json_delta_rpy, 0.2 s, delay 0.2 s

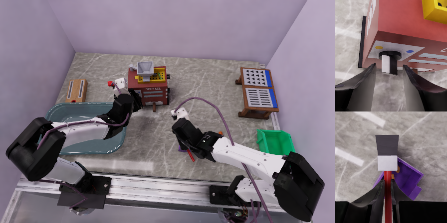R 206 -84 70, 56 28 -78, 49 -87 4, 9. L 373 144 110, 94 0 -35, 13 -93 34, 36. Camera -104 -37 849, 49 3 -87, 7 -100 1

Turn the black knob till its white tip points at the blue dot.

{"right": {"position": {"x": -8.3, "y": 12.6, "z": -14.6}, "rotation": {"roll": 0.3, "pitch": -0.1, "yaw": 0.5}, "grip": 0.00}}
